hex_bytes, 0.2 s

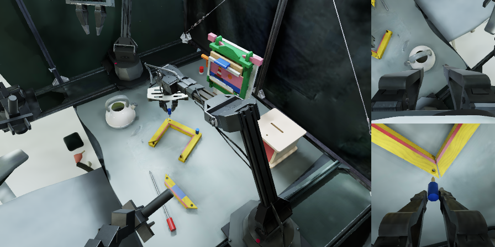R -71 709 684, -1 98 22, -100 -1 -3, 14. L -320 428 786, -9 87 -48, -99 -4 11, 28. Camera 794, -1 76 65, 100 1 0

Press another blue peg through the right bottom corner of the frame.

80A8048137FB805804FFF8008008008008008008B0
